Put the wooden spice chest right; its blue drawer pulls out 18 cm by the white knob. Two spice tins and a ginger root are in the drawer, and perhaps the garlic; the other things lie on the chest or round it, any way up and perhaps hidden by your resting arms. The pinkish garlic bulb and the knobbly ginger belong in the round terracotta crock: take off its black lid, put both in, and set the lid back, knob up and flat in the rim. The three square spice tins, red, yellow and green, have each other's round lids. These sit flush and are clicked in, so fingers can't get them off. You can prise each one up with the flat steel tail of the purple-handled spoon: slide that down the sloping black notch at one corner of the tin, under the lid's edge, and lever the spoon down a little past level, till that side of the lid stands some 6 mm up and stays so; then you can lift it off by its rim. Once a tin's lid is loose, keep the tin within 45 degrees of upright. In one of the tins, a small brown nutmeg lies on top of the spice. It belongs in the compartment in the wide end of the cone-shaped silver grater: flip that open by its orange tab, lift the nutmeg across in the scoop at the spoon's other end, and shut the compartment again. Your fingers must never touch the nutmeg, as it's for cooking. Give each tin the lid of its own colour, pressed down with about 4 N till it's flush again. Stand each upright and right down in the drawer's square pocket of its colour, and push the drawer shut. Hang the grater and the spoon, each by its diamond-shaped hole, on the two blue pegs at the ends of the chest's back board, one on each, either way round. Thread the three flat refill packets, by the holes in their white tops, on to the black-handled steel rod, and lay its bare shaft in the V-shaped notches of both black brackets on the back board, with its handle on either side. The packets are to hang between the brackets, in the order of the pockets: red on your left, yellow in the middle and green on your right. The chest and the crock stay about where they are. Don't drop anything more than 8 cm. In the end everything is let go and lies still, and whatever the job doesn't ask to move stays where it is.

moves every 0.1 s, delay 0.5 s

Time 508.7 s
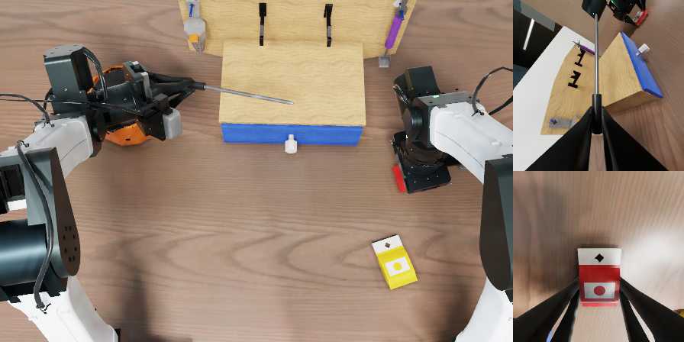C569 R565726332515599499520496402047 L470691362587524542502585447013

R480474506525467495490
R480476504525465494490
R481476504525464493490
R483476504525464493490
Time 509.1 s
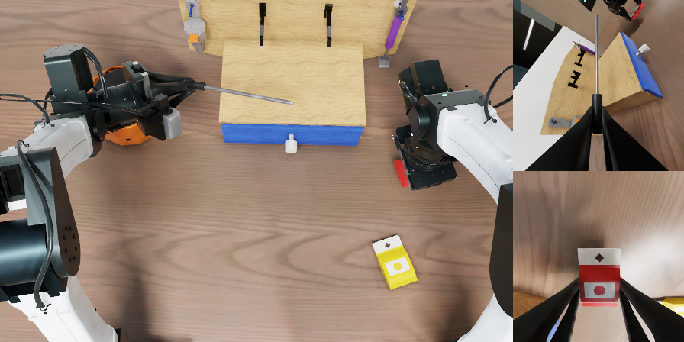C569 R563718334513599511527507404047 L470691362587524542502585447013

R484477504525465493490
R482482503523464493490
R480487502522463493490
R477486502523462493490
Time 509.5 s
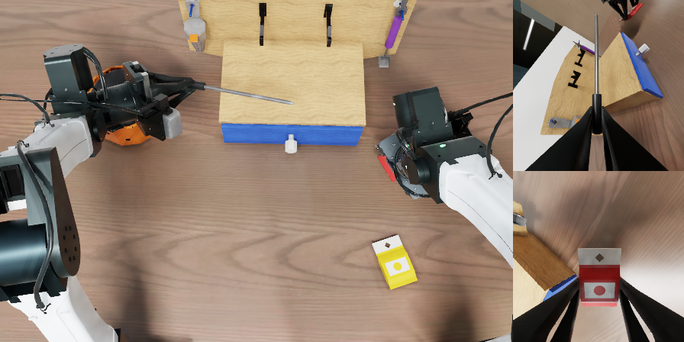C569 R555712337504589546559535428047 L470691362587524542502585447013

R476482502525462494490
R473478502526462494490
R472477501527461495490
R471475504528460495490
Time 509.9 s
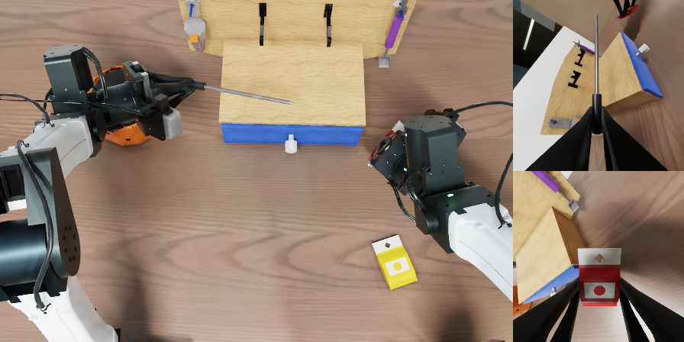C569 R549708339487573567581547465047 L470691362587524542502585447013

R470474506528460495490
R468477503528460495490
R468476502529459495490
R469474502530459496490
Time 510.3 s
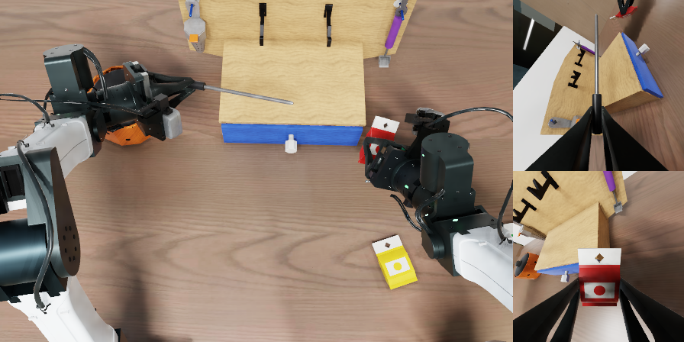C569 R542702341463553577588546511047 L470691362587524542502585447013

R470471503531459497490
R466471500531459498490
R463471497531459499490
R466475499526468500490
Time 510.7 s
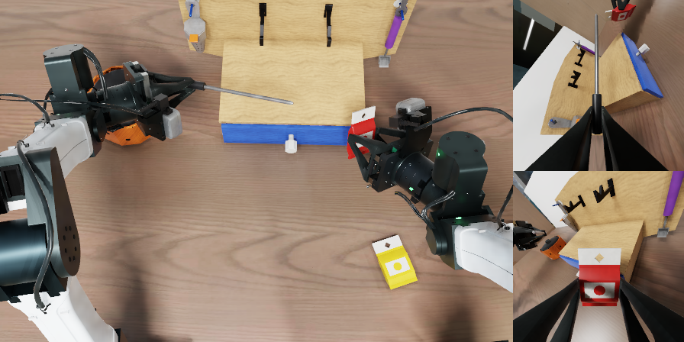C569 R534699342437536568577535553047 L470691362587524542502585447013

R470480502521476500490
R472488504513485500490
R475491509508491501490
R483492509504496501490
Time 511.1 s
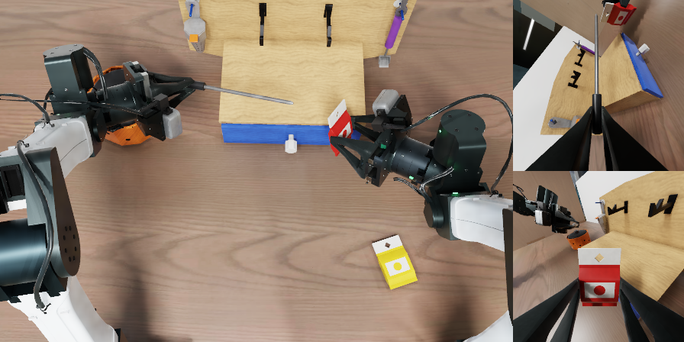C569 R525695343415524546550515585047 L470691362587524542502585447013

R490490509504498501490
R495488509503499501490
R497488510503500501490
R497488509503500501490
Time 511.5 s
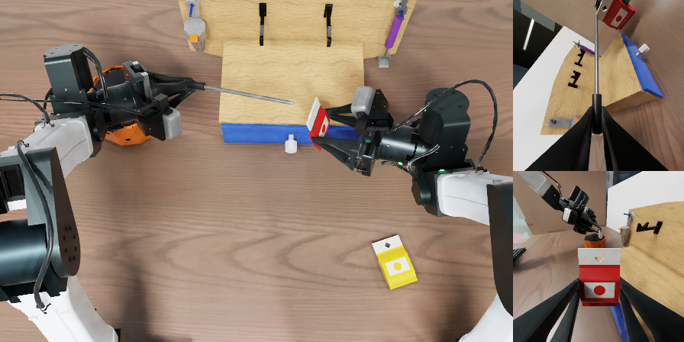C569 R516693343407519532533502595047 L470691362587524542502585447013

R497489509503500501490
R497492507
R498495504
R499499502
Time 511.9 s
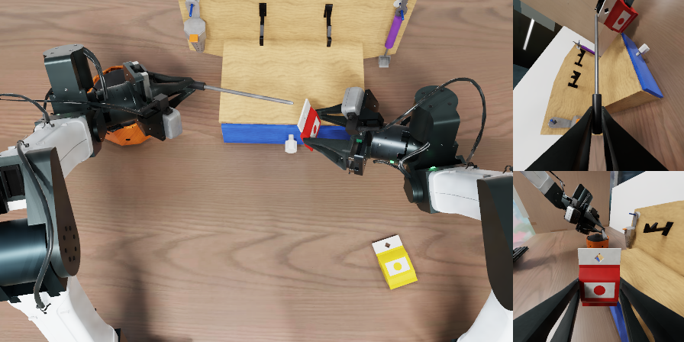C569 R515694343406518530531502595047 L470691362587524542502585447013

hold
hold
hold
hold
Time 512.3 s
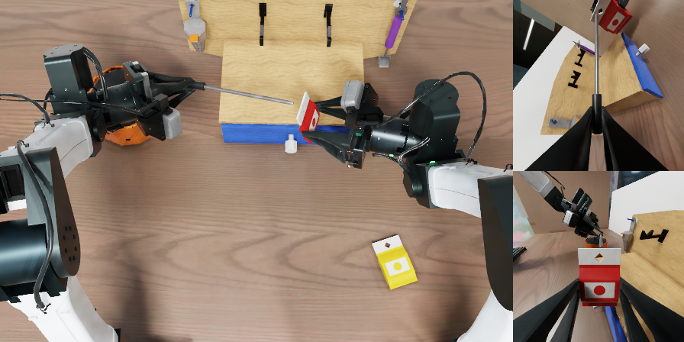C569 R514691345406517530531499595047 L470691362587524542502585447013

hold
hold
hold
R498498500
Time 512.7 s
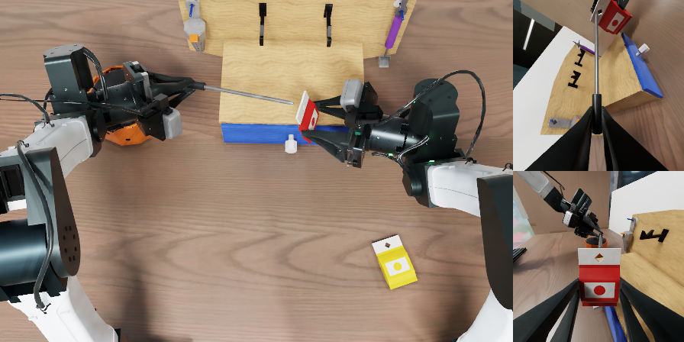C569 R514691345406517530531500595047 L470691362587524542502585447013

R496497500
R496497500
R499497501
R501498502
R501498502
R501498501
R501498501
R501498501
R501498501
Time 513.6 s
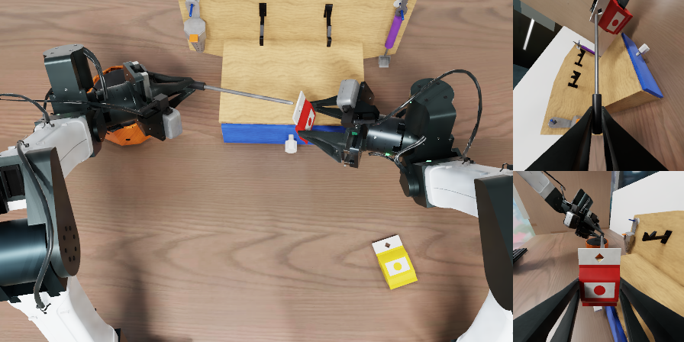C569 R512691345406517530530500595047 L470691362587524542502585447013

R501498500
R500498500
R500498500
R500498500
R500498500
R500498500
R499497500501499501490
R498495500
R498496500
R499497500
R499497499
R499497499
R499498499
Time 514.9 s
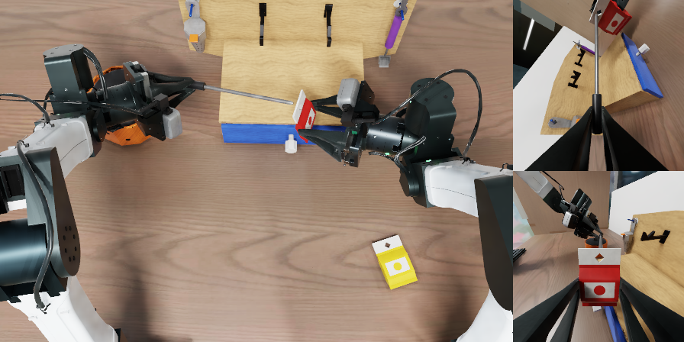C569 R513691345406517531531500595048 L470691362587524542502585447013

R499498499
R499498499
R499499499
R499499499
R499499498
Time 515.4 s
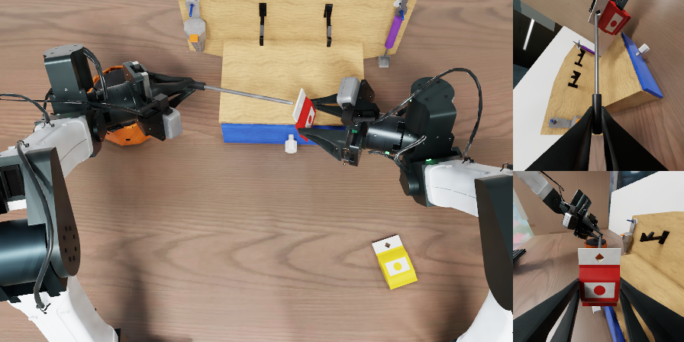C569 R512690345406517531531500595048 L470691362587524542502585447013

hold
hold
hold
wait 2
L504500499500501500490
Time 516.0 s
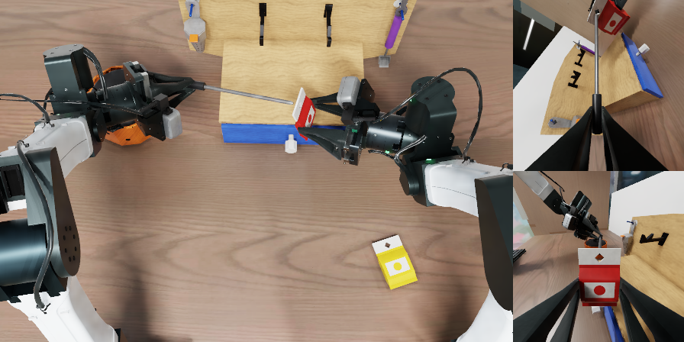C569 R512690345406516530531499595048 L470691362587524542502585447013

L507500498
L509500498500502500490
L508500498
L510501497500503500490
L513501497500503500490
L515501496500504499490
L513501496500503500490
L510501497
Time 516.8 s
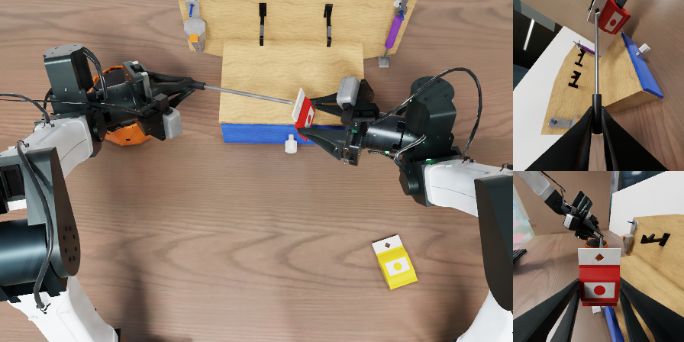C569 R512690345406516530530499595048 L470691362587524543502585448013

L508502497
L508502497
L508502497
L508502497
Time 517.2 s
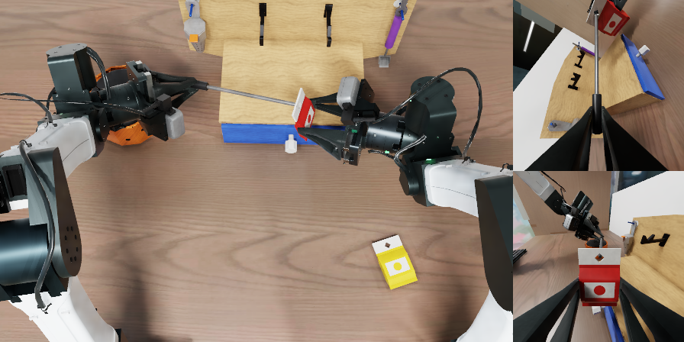C569 R512690345406516530530499595048 L471691362588524541501586448013

L506501497
L504501498
L503501498
L503501498
L502501498
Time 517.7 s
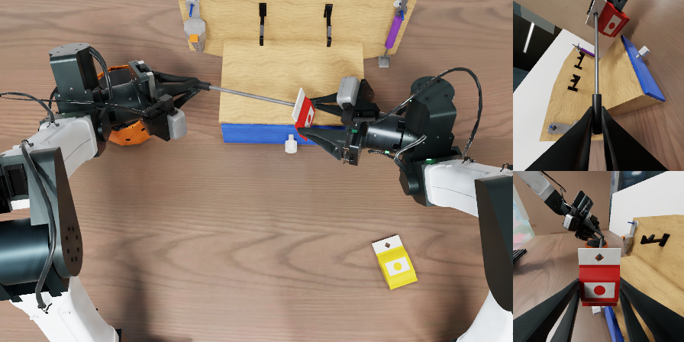C569 R512690345406516530530499595048 L472691361588524540501586448013

L502501498
L501502498
L500502499
L500502499
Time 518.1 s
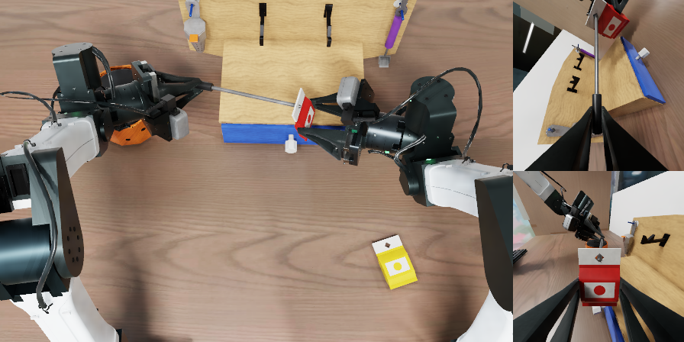C569 R512690345406516530530499595048 L473691361588524540501585448013

L500502499
L500502499
L500502499
hold
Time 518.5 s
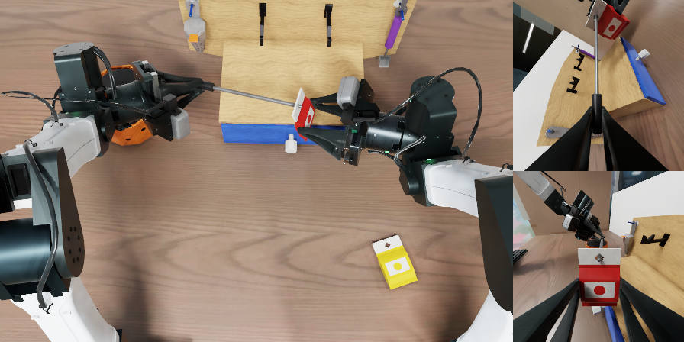C569 R512690345406516530530500595048 L473691361589524540501585447013

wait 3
R496502502500502500490
R492503504
R488504505499503499490
R486506506499504498490
R486507507499504498490
R486507508499504499490
R486507509499503499490 L499500502
R485507509 L499500502
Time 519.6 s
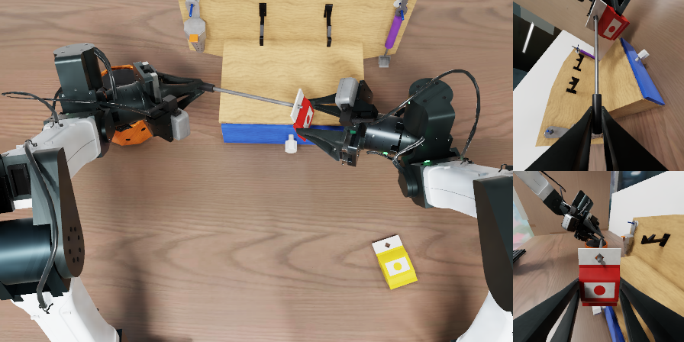C569 R511690345406516531531499595048 L473691361589524539501585447013

R485506510 L499500502
R484505510 L498500502
R484504509 L498500501
R485504509
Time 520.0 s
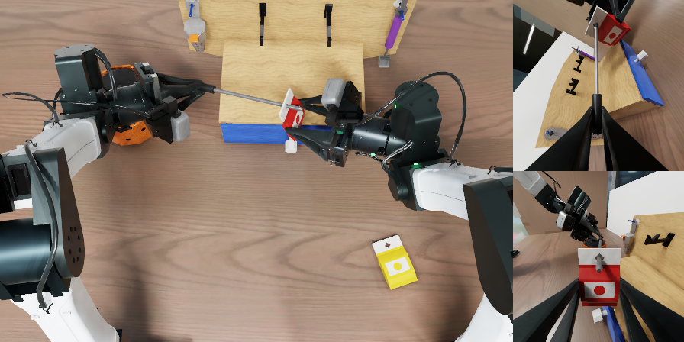C569 R507691346408518534535499594048 L474691360589523539501585448013

R486503508
R486503508
R486502508
R486502508
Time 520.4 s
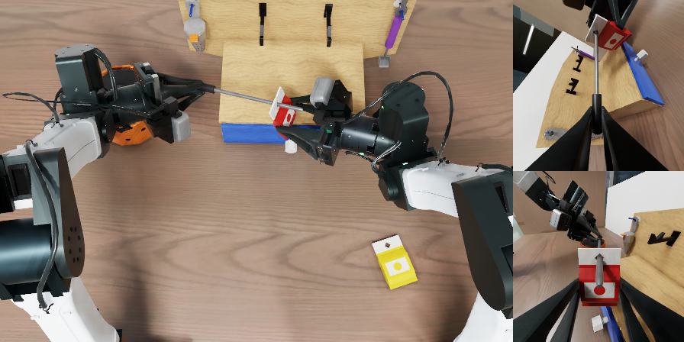C569 R504692347409519536537499593048 L474691361589524539500585448013

R488501506
R491500505
R492500505
R493500505
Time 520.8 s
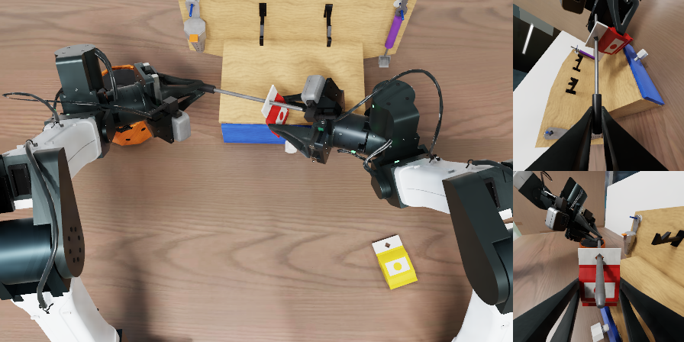C569 R501693349409520536537500593048 L474691361589524540500585448013

R493500505
R493500505
R495499503
R498499502
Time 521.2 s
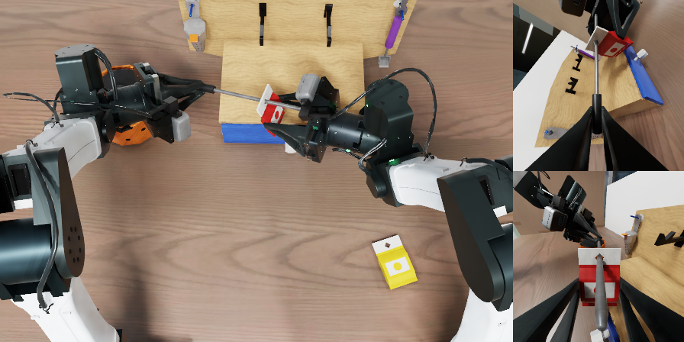C569 R500693349409520537537500593048 L474691361589524540500585448013

R499499502
hold
hold
hold
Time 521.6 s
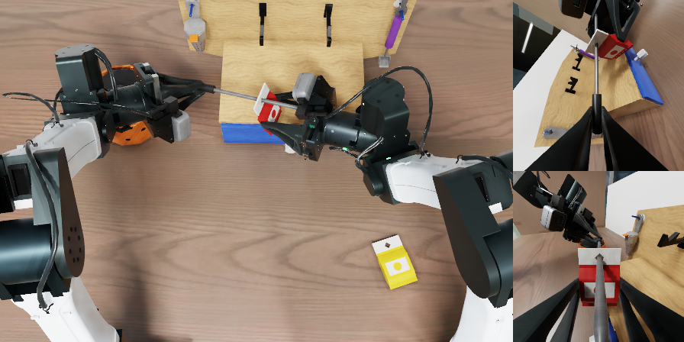C569 R498694350409519536536499593048 L473691361588524540500585447013

hold
hold
R501499501500500500523
R501499501500500500523
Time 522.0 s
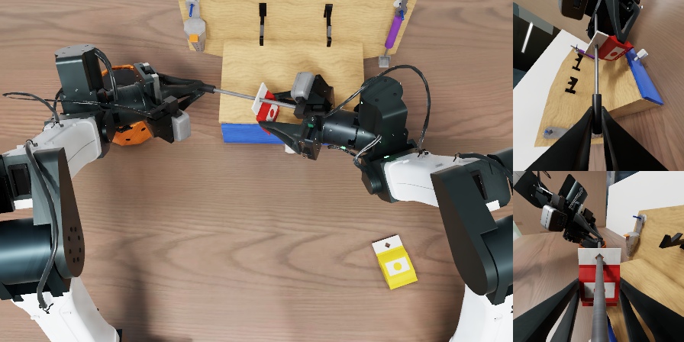C569 R498694350408519535535500594048 L473691361588524540500585447013

R501499500500500500520
R502507496497501499500
R503508496497501499500
R503508496497501499500
R503508496497501499500
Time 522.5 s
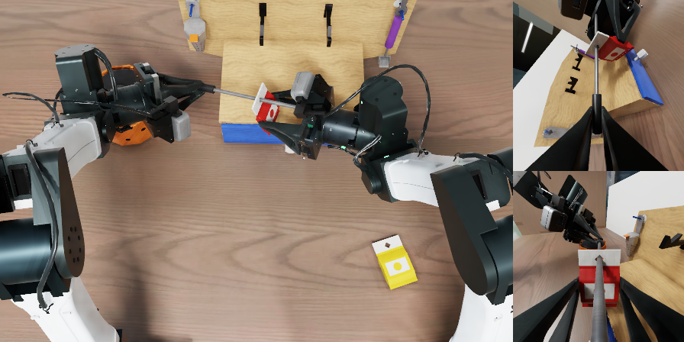C569 R497692351408517535535497594069 L473692361588525540500585447013

R502508496497500499500
R502505497
R501503499
R501502499
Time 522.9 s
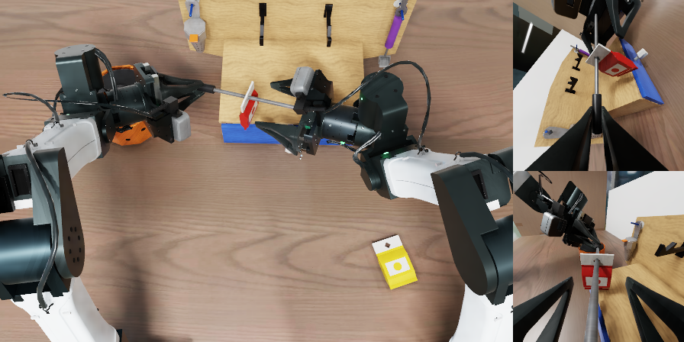C569 R497691351408517535535497594070 L473692361588525540500585447013

hold
hold
hold
hold
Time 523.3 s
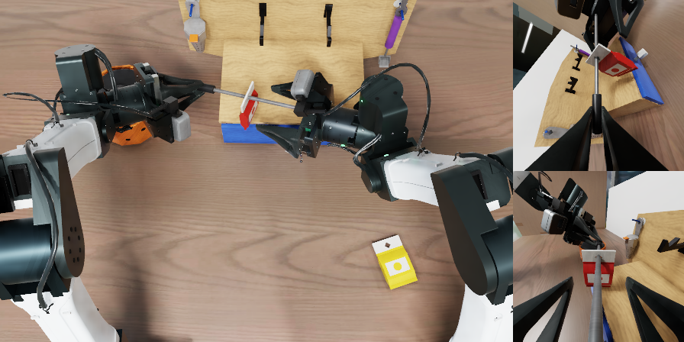C569 R498693350408518535535499594070 L473692361588525540500585447013

hold
R506500499500501500500
R511500498499502500500
R518497494
R526490494
R530486492
R530486490504499500500
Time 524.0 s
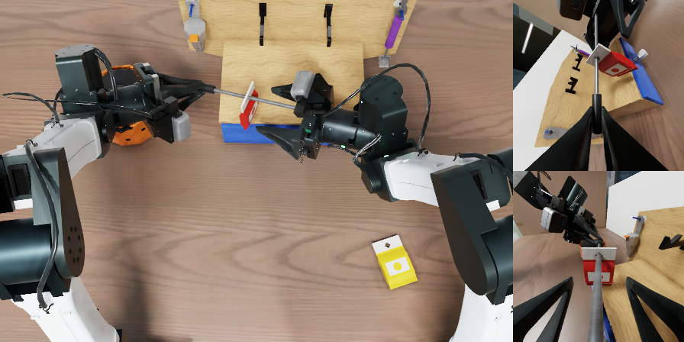C569 R498694350408519534535500594070 L474691361589524540500585447013

R530488488504499500500
R530487488505498500500
R531494481499502495500
R531501474495506491500
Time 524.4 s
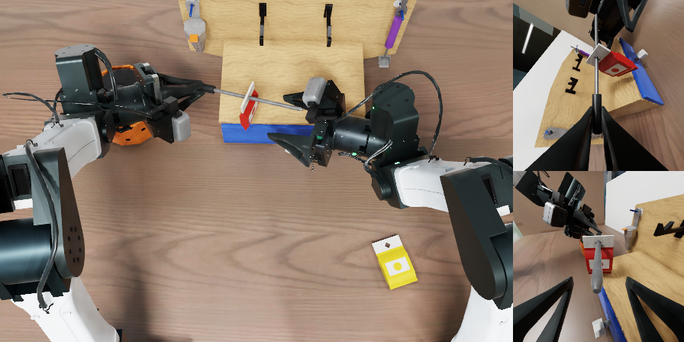C569 R505695348409520536538504592070 L474691361589524539500585447013

R527506464492510484500
R525511461489514479500
R529516463488518475500
R535518469488520472500
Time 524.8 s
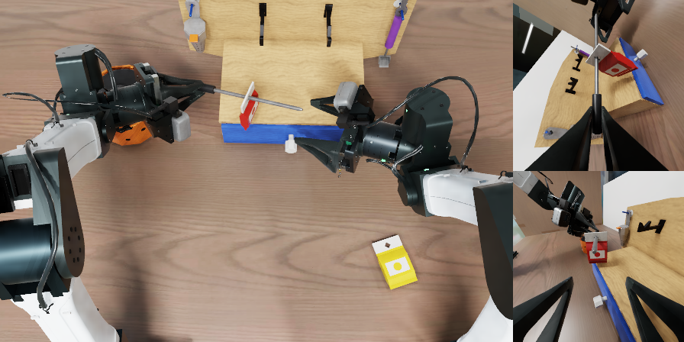C569 R516694343410524537540508591070 L474691361589524539500585447013

R537517474487521471500
R538513479488522471500
R540514478487523470500
R542516476485525470500
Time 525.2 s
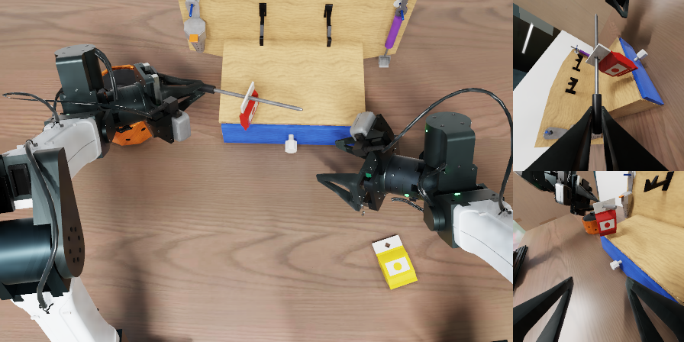C569 R523698328419545537550521584070 L474691361589524539500585447013

R545523470481525469500
R547528465479525468500
R541522474484523472500
R534516485489521476500
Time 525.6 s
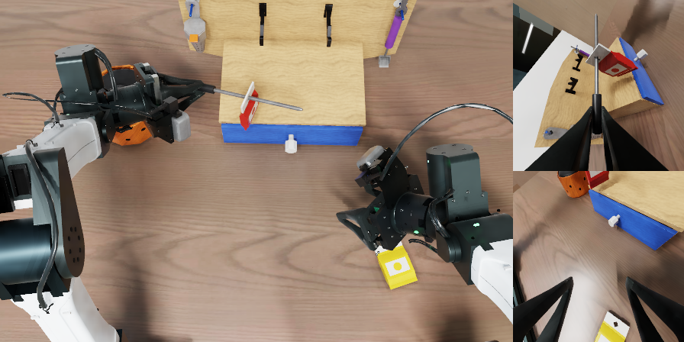C569 R534705311447578534572520566070 L474691361589524539500585447013

R523516497496516484500
R513518506500510490500
R507513507502505494500
R505508503501503496500
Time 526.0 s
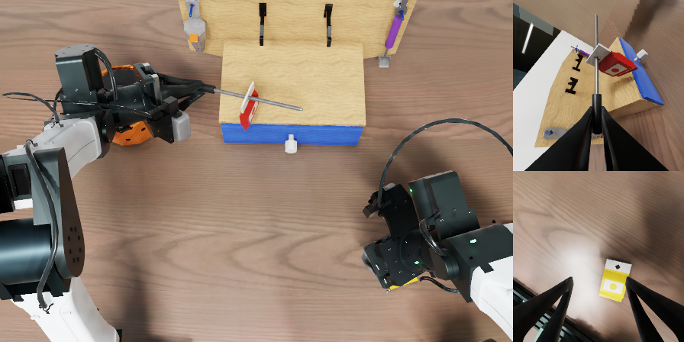C569 R545714297476595518587513547070 L474691361589524539500585447013

R504503503501501497500
R502501504501501497500
R502501504
R502501504
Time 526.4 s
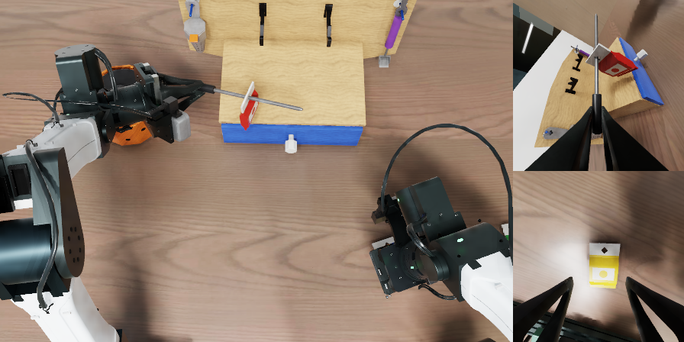C569 R550719294492599514594503534070 L474691361589524539500585447013

R501500504
R501499503
R500499502
R500499502
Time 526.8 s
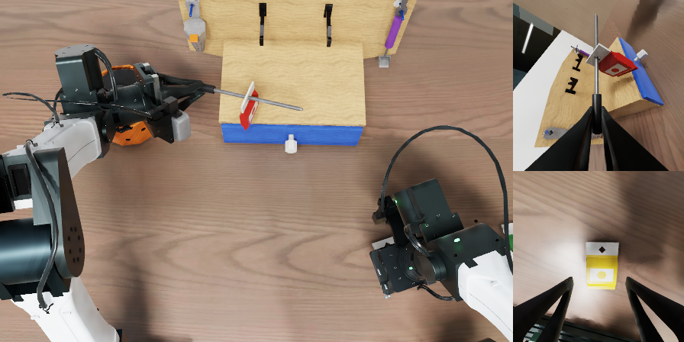C569 R551720294494599513595501532070 L474691361589524539500585447013

R499499502
R499499502
R499499502
R499498502
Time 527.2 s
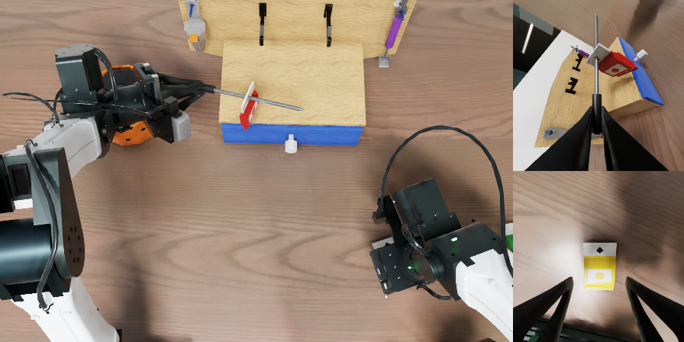C569 R552721294496599514595499532070 L474691361589524539500585447013

R499498502
R499498502
R499498502
R500504500
R500508498
R502511495498500500500
R503515490496500499500
R504518489496500499500
R504517489497500499500
R503516490497500499500
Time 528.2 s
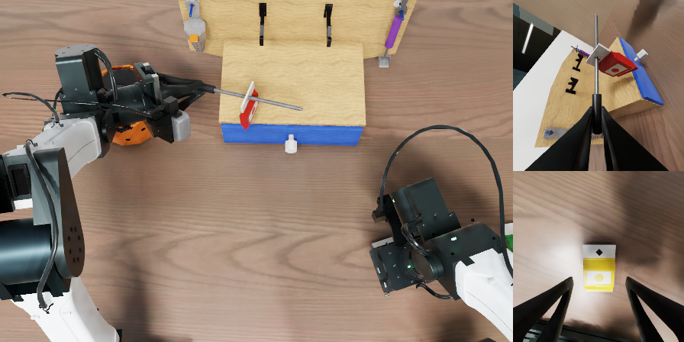C569 R551720296495598517595499532070 L474691361589524540500585447013

R503515492
R502514492
R503511490497500499500
R504509489497500499500
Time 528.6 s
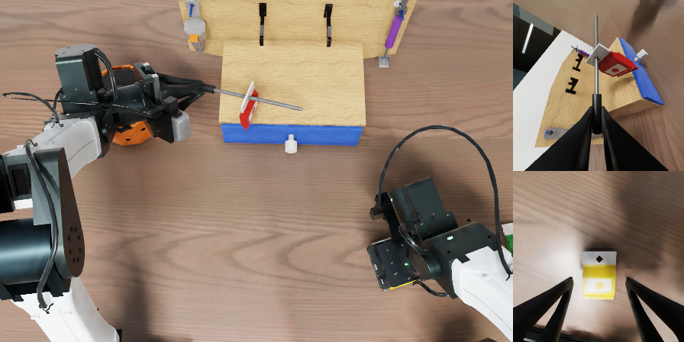C569 R551723297495598517595499532070 L474691361589524540500585447013

R504508489
R504508490
R504508490
R503505492
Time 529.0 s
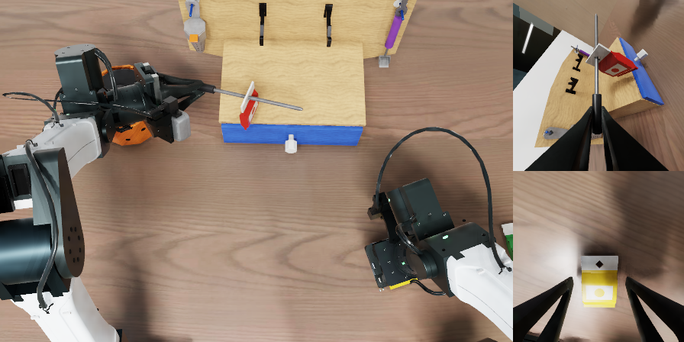C569 R550725298495598517595499532070 L474691361589524540500585447013

R502503496
R501501498
hold
hold
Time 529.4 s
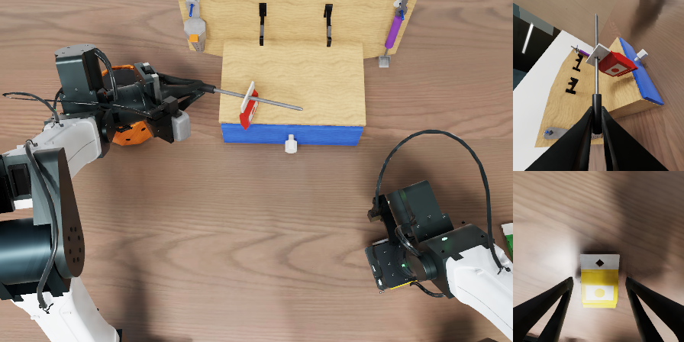C569 R551726297495599516595499532070 L474691361589524540500585447013

R500500499500500500460
R500500500500500500460
R500500500500500500460
R500500500500500500460
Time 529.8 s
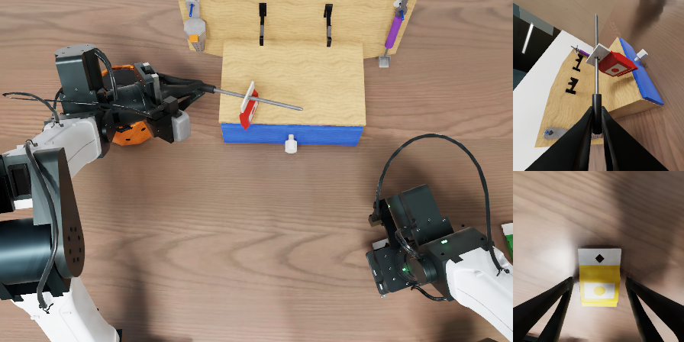C569 R551727295496599515595499532070 L474691361589524540500585447013

R500500500500500500460
R500500500500500500460
hold
hold
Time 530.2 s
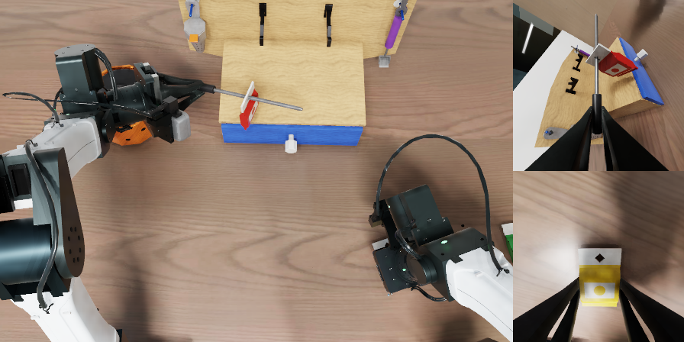C569 R551727295496599515595499532047 L474691361589524540500585447013

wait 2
R498494505502500501490
R496488510504501502490
R498479510504501502490
R499470509504502502490
R497465512506500504490
R495464515507499506490
R488468525512492511490
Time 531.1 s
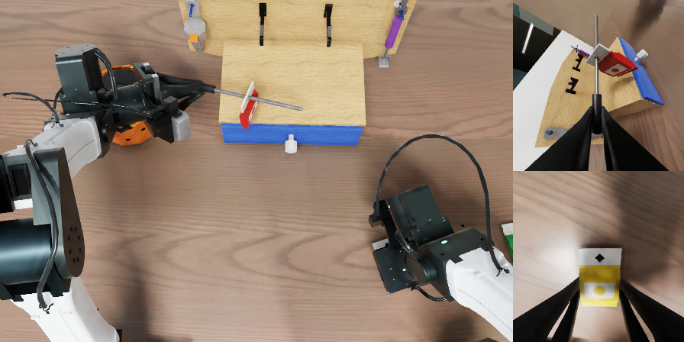C569 R551727295496599515595499532047 L474691361589524540500585447013

R478470535517485517490
R470468544523478522490
R466464545526474525490
R463457547529471526490
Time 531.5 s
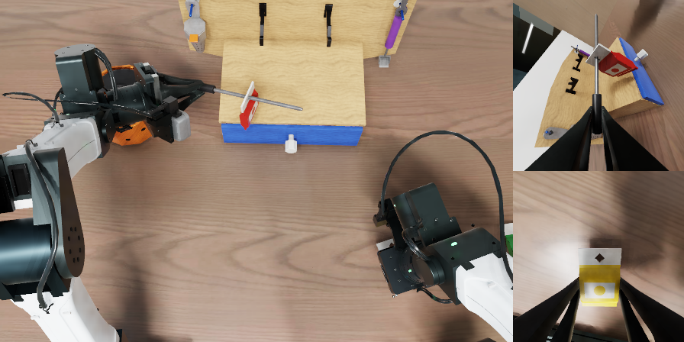C569 R552721294496599515595499531047 L474691361589524540500585447013

R461453546530469526490
R460457542528467526490
R461460538527467526490
R461459537528467527490
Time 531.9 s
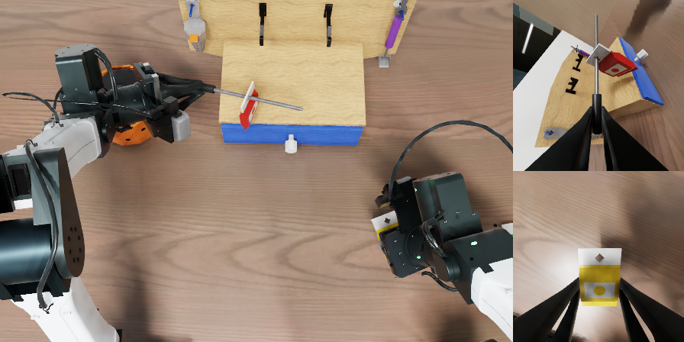C569 R547713307476590535590507543047 L474691361589524540500585447013

R461458534528468527490
R460459529525467527490
R459462524523467526490
R463472516515474520490
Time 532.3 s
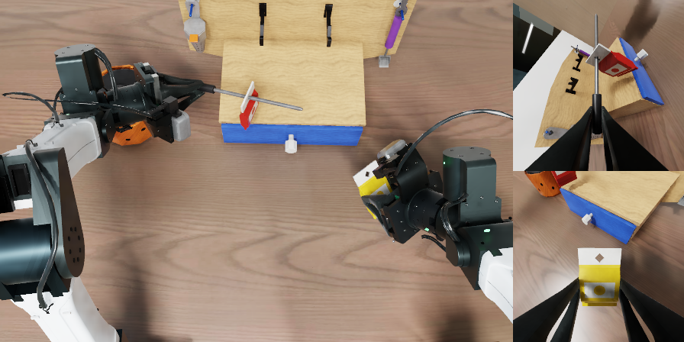C569 R538703324445566551574510567047 L474691361589524540500585447013

R467484508505481514490
R471492505499488508490
R474495508498492505490
R483494508499495503490
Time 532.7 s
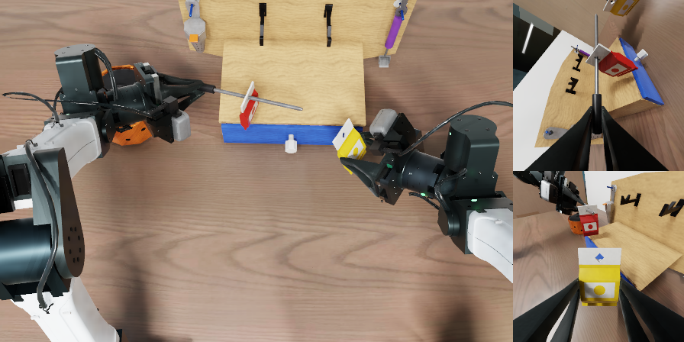C569 R529694336421536549553500585047 L474691361589524540500585447013

R490493507500497502490
R495492506
R496492506
R496493506
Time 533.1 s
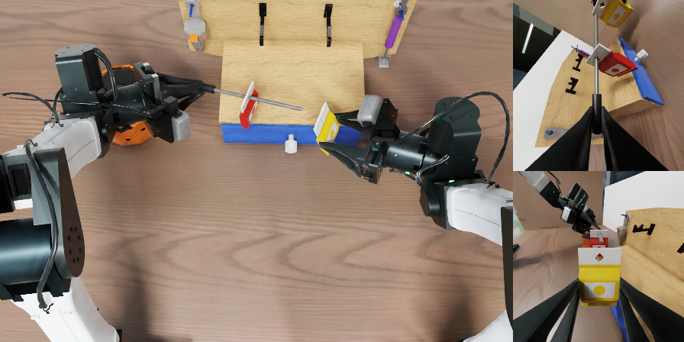C569 R520692340410521538539498592047 L474691361589524540500585447013

R496493506
R496495504
R497497501
R498498499
